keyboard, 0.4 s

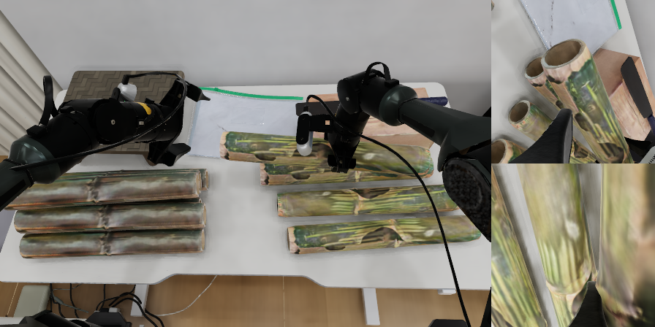R 162 669 379, 1 100 4, 15 -4 99, 63. L -130 521 371, 39 76 51, 43 -65 63, 95. Camera 855, -5 88 48, 100 6 0

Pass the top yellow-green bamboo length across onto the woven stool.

R> a92 r32 w13 i12 e7 l1 x18 L> d13 f21 w13 k3 q3 l2 x1
